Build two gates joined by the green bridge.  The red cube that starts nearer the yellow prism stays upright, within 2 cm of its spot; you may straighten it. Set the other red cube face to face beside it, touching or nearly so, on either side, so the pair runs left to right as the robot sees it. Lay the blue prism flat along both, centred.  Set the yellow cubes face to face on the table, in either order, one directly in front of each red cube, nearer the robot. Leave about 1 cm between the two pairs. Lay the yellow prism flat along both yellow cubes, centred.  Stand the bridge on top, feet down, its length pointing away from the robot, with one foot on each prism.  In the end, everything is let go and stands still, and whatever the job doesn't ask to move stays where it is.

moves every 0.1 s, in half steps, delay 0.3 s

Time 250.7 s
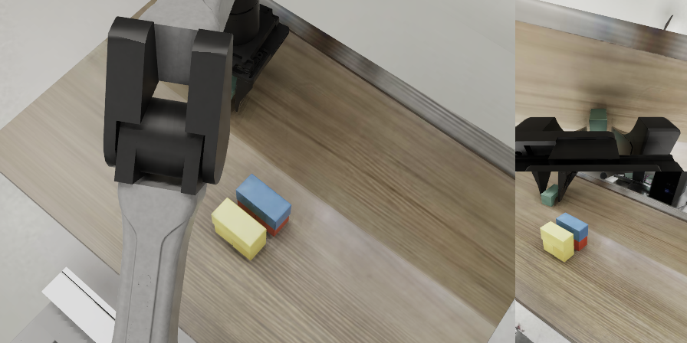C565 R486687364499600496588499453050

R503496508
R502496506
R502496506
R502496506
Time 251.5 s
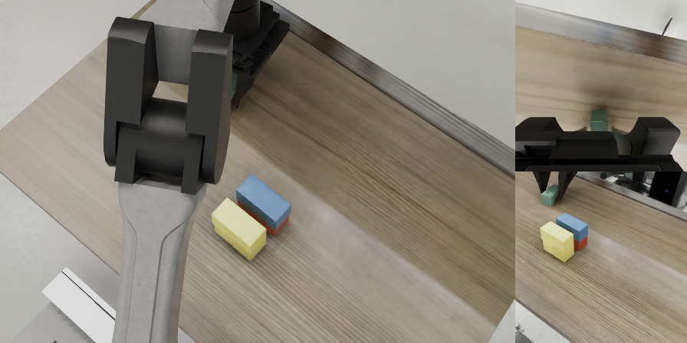C565 R486686366499600498588500453050

R501502497500500500460
R501502497500500500460
R499500498500500500465
R499500496498500501475
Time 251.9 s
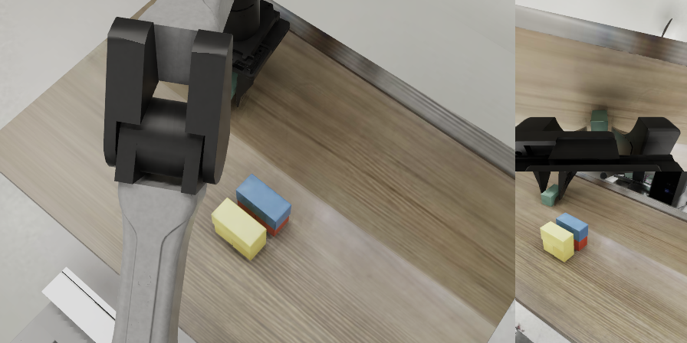C565 R486686366499600498588500453035

R499470496504500499475
R501442496508500499475
R513416483510504498490
R526392472512510498490
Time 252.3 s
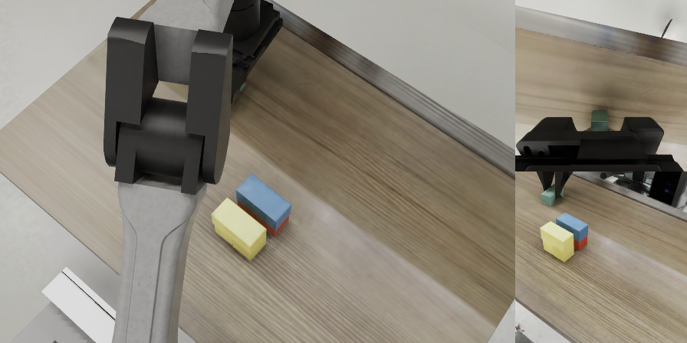C565 R486686366499600499588500453026

R532376442518514496490
R536378412519518495490
R536398381517520494490
R532418370515522495490
R528440358511520496490
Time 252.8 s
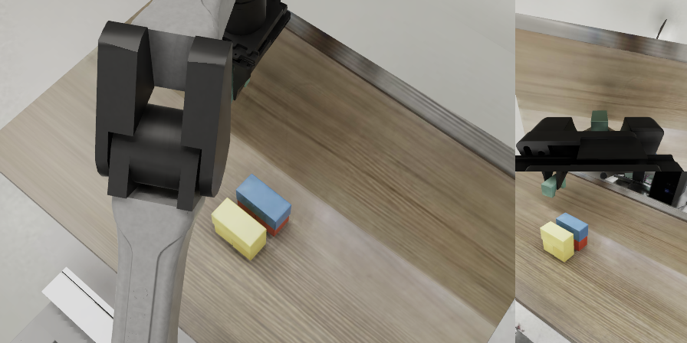C565 R490673357500600502586501449026

R529456358511518496490
R530462372514516493490
R531464387516514492490
R508496429505508496490
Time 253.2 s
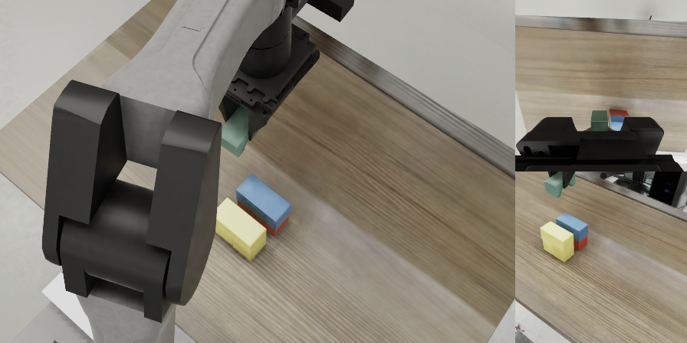C565 R495663335502600508579503439026

R487530458492500503490
R482536481489498506490
R484524486491498505490
R489510493
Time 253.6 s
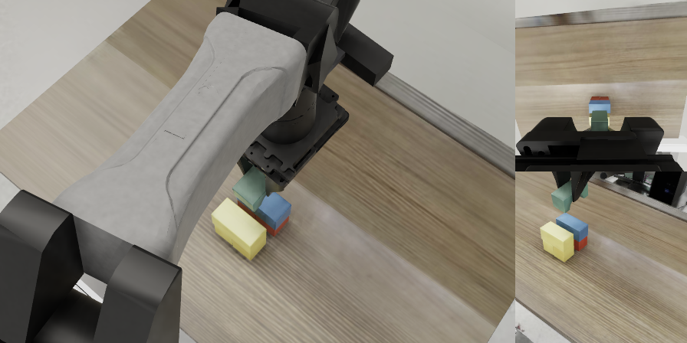C565 R498662322506599512574504433026

R489506493
R489506493
R489506493
R492502496
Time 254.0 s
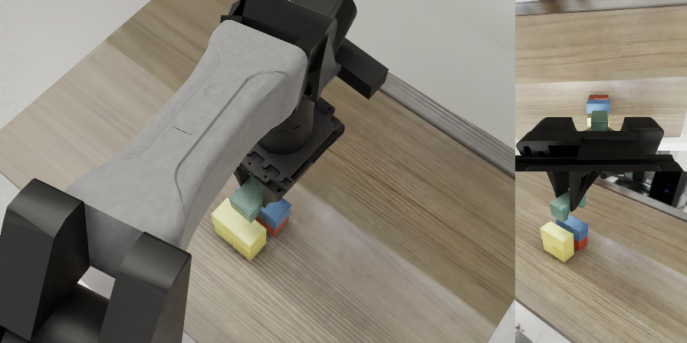C565 R498664321504600509574503433026

hold
hold
hold
R497506499498500501490
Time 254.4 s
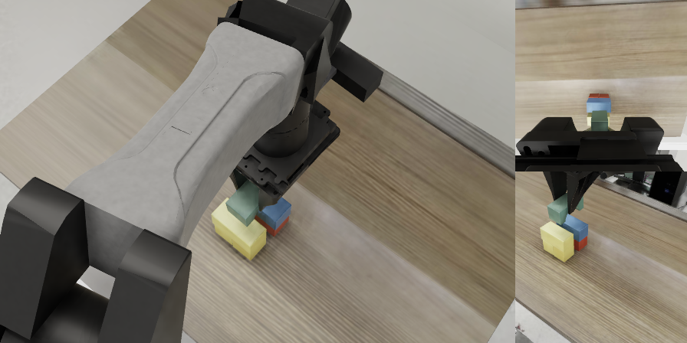C565 R496665320503600508575502434026

R498512501496500501490
R494522502493500505490
R493532505489502506490
R494536502488502507490
R496532499488502507490
R500522500491502505490
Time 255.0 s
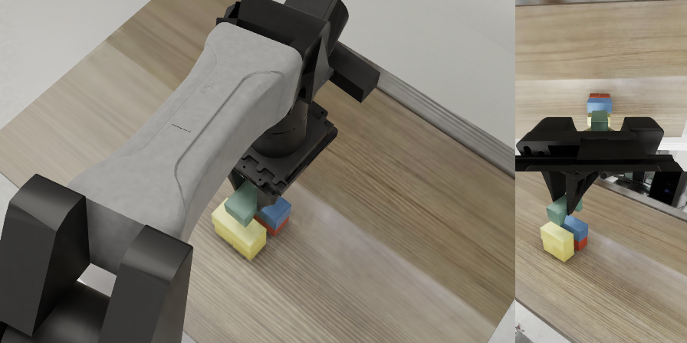C565 R496667321502600505575502434026

R500516500495502504490
R501510502
R501508502
R500508500
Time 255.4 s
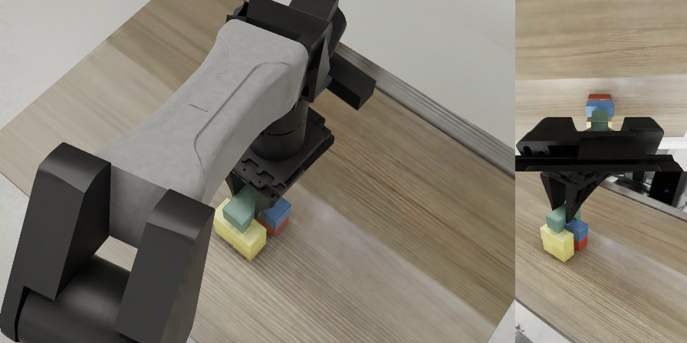C565 R495671320500600501575500434026

R500508500
R500508500
R500506500
hold
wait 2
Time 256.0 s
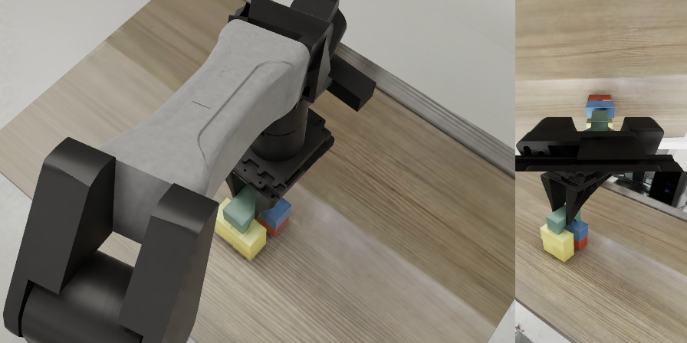C565 R495671320499600500575500434026

hold
R500500500500500500526
R500498500500500500526
R501480502507500495524
R501460504514500493500
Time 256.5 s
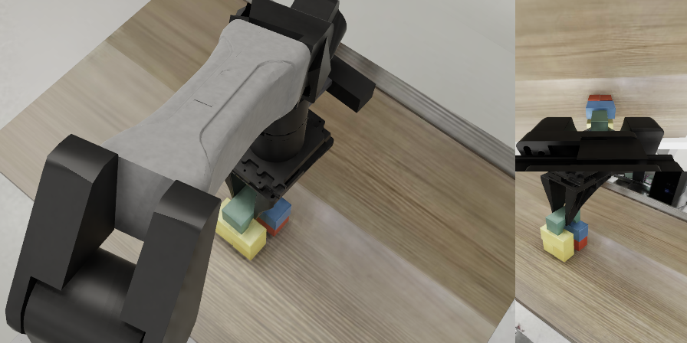C565 R495672321499600500575501434027

R503450503517500489500
R503442503521500488500
R496422495519500489500
R490404489517500489500
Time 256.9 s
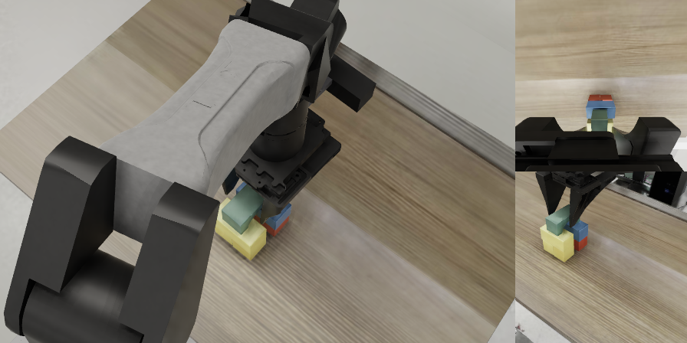C565 R495670321500600503575502434050

R469414462515500488500
R457430445516500486500
R460474448503500490500
R474518463488500496500
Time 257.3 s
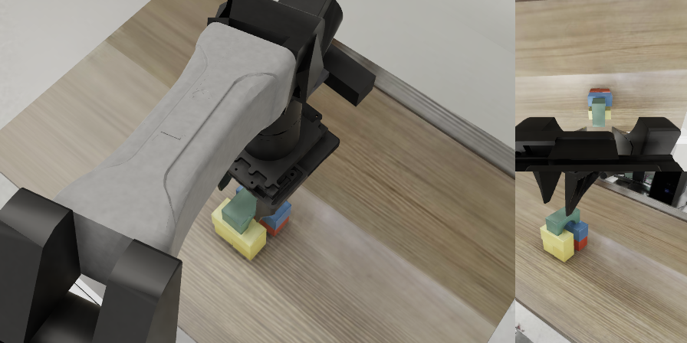C565 R493660318503600509575504433050

R492528484484500497500
R499516492490500497500
R503502497
R503498497
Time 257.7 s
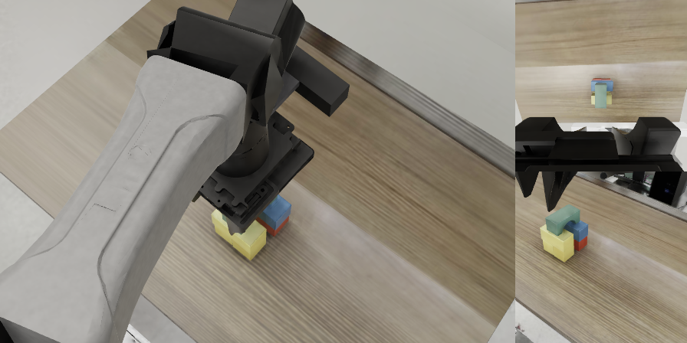C565 R487659312504600508575503434050

R503498497
R503498497
R503498497
hold
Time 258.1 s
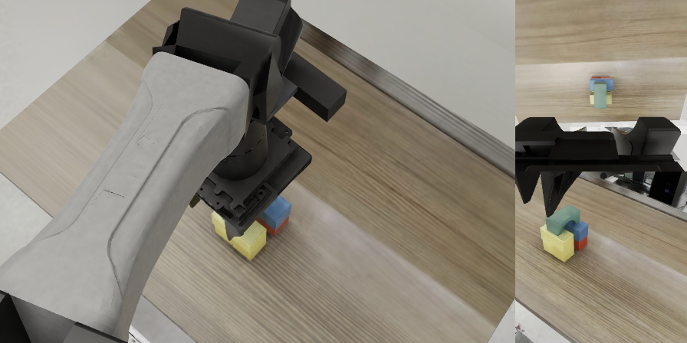C565 R487659312504600507575502433050

hold
hold
hold
R498496501
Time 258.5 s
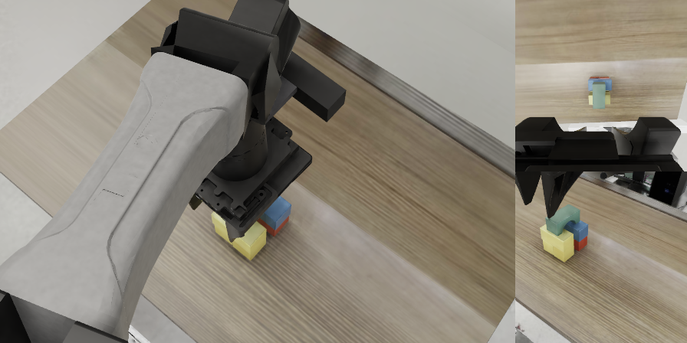C565 R487659311505600506575500434050

hold
hold
hold
hold
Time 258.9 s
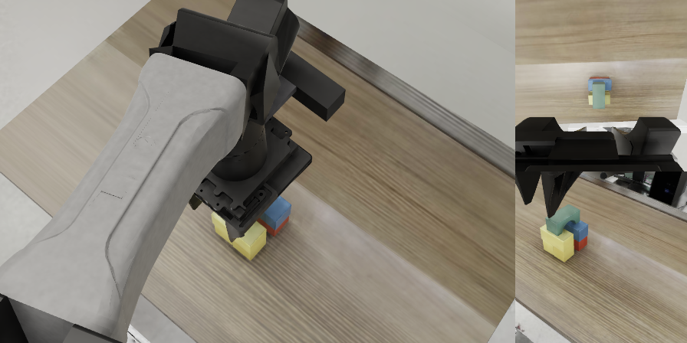C565 R487659311506600506575500434050

hold
hold
hold
hold
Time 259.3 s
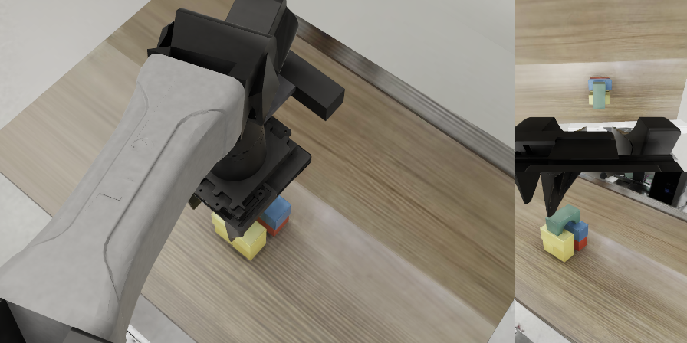C565 R487659311506600507575500434050

hold
hold
hold
hold
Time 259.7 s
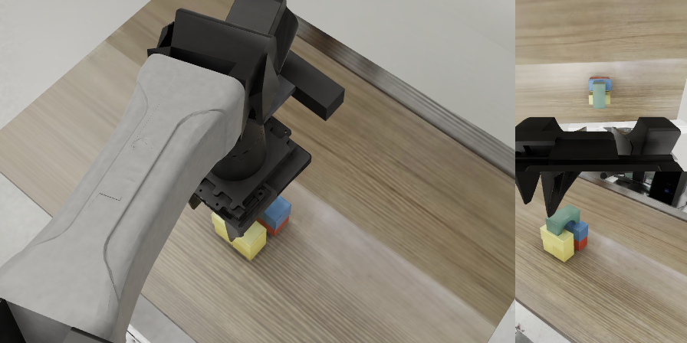C565 R487659311506600507575500434050

hold
hold
hold
hold
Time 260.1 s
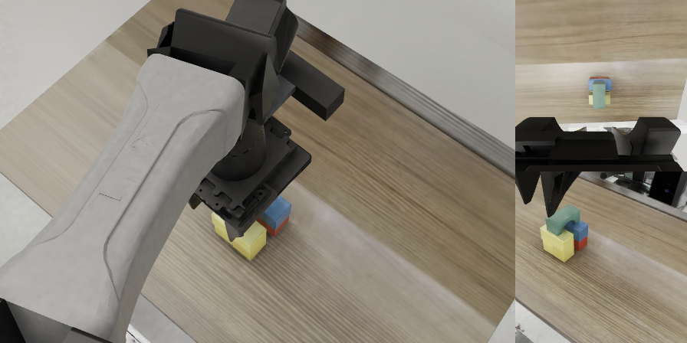C565 R487659311506600507575500434050

done
